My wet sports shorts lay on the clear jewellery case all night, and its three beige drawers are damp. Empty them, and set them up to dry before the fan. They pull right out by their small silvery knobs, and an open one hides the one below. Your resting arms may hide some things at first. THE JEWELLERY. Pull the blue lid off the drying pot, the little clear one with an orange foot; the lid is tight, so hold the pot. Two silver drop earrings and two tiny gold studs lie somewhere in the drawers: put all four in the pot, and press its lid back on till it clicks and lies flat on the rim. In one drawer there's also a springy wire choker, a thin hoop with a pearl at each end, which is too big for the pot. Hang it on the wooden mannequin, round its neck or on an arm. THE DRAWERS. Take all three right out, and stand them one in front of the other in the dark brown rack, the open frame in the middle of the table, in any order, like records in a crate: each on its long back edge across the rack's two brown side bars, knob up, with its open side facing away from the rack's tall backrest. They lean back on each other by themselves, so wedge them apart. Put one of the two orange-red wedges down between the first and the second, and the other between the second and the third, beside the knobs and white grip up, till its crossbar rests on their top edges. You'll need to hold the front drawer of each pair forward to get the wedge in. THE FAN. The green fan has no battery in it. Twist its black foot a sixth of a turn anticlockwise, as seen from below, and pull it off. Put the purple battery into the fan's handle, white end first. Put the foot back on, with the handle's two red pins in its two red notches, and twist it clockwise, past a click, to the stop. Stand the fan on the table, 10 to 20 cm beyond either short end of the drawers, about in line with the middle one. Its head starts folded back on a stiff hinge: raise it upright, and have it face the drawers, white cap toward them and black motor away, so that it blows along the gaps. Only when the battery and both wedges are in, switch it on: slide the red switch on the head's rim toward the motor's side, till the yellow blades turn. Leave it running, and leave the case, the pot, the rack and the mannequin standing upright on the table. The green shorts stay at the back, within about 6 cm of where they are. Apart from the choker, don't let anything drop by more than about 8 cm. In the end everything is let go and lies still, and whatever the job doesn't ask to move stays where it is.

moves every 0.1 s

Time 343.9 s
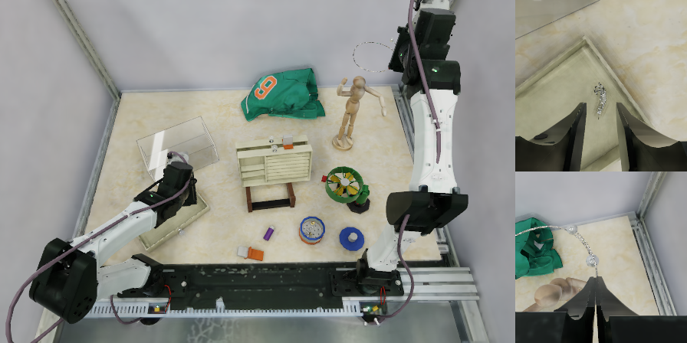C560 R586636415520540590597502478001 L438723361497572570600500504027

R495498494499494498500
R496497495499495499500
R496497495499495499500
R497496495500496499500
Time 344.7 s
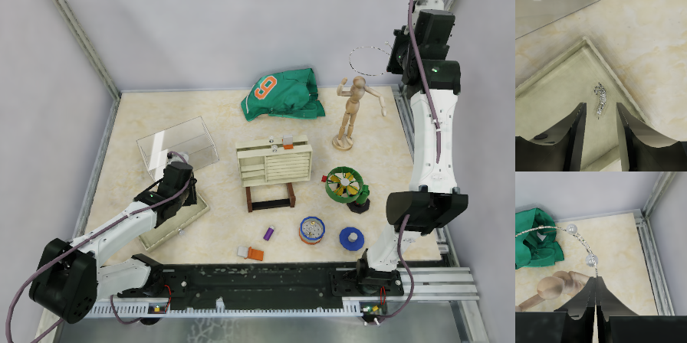C560 R584638414515542590599500484001 L438722361497572570600500504027

R501493497
R501493497
R501493497
R501495498
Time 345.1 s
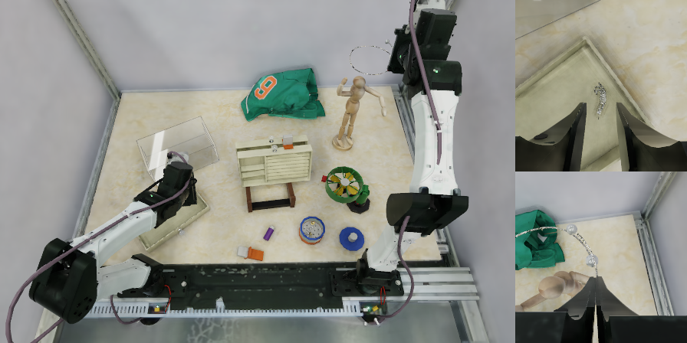C560 R584636413515540590599500484001 L438722361497572570600500504027

R501498499
hold
R501503501
R501503501
R501503502
R500502502
R500503502
R500502501
R500503501
R500502501
R502510502497500501500 L501510499
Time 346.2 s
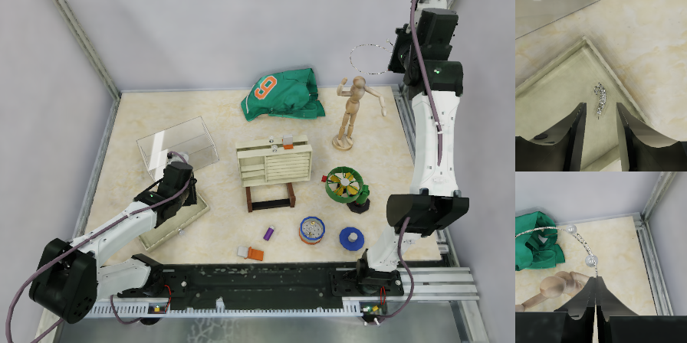C560 R584635413515540591599500484001 L438723361497572570600500504027

R504518503495500501500 L501519499
R504527503491500502500 L502524502501500500500
R504536503487500502500 L504523507503499499500
R501542504485499503500 L504519509504499499500
